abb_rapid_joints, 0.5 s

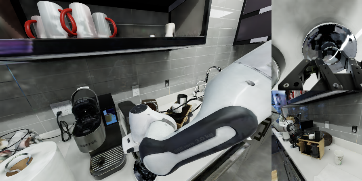R joints 50 19 -4 -115 0 135 -85, 416 437 35, 0 0 -100, -76 -65 0, 42. Camera 147 519 550, 90 -26 -34, -31 -94 -11
MoveAbsJ [50.3,19.0,-4.1,-114.8,0.3,134.7,-85.0], vmax, fine, tool0;
g_MoveTo 41.7;

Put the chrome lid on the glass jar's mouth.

MoveAbsJ [52.1,12.4,-6.2,-113.4,-6.4,128.5,-81.4], vmax, fine, tool0;
g_MoveTo 1.7;
